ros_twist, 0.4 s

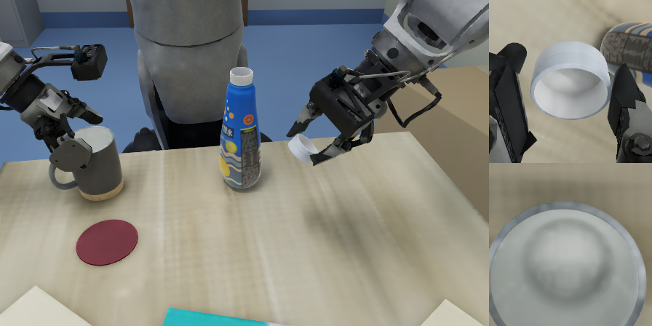R 240 -141 97, 0 65 -76, 100 1 1, 119. L 346 181 154, 0 -61 -79, -71 -56 43, 41. Camera 797 45 478, -79 8 -61, 9 100 2

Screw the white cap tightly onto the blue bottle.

right_twist: {linear: {x: 0.020, y: 0.006, z: 0.125}, angular: {x: 0.09, y: -0.09, z: 0.04}}
right_gripper: {position: 0.119}
left_twist: {linear: {x: 0.034, y: -0.115, z: 0.103}, angular: {x: -0.74, y: -0.02, z: 0.01}}
left_gripper: {position: 0.000}
